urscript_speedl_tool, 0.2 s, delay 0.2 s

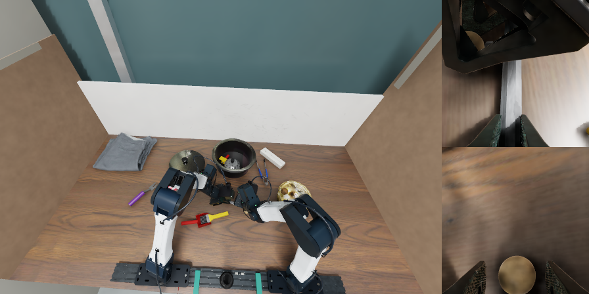R 128 862 423, -13 76 63, 93 32 -19, 40. L 58 867 405, 73 67 -14, -19 1 -98, 14. Camera 882, 2 74 67, 100 -2 0

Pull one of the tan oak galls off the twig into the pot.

speedl(in_tool([0.005, -0.001, 0.008, 0.00, 0.00, 0.00]), a=5) # right
rq_move(226) # right
speedl(in_tool([0.000, 0.002, 0.000, -0.01, -0.01, -0.01]), a=5) # left
rq_move(255) # left
